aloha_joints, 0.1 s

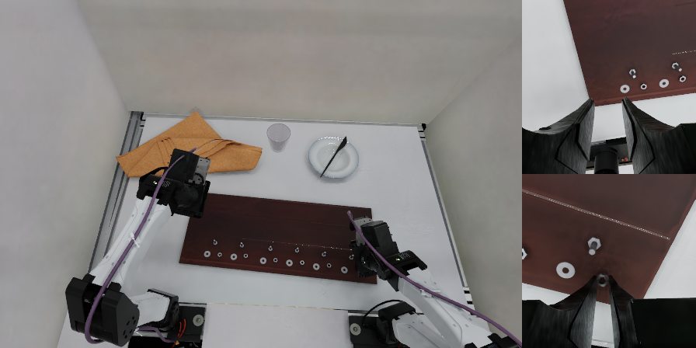R joints 21 55 25 -35 2 4, 173 -242 34, 41 12 -91, 27 -96 -1, 12. L joints -13 75 68 -58 -1 -3, 265 243 167, 40 -8 -91, -17 -98 1, 32. Camera -102 37 995, 51 3 -86, 5 -100 0
[-0.224, 1.301, 1.182, -1.018, -0.012, -0.051, 0.34, 0.365, 0.951, 0.443, -0.613, 0.039, 0.076, 0.13]

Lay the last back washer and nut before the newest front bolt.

[-0.225, 1.304, 1.179, -1.016, -0.012, -0.050, 0.34, 0.357, 0.956, 0.435, -0.611, 0.036, 0.073, 0.00]
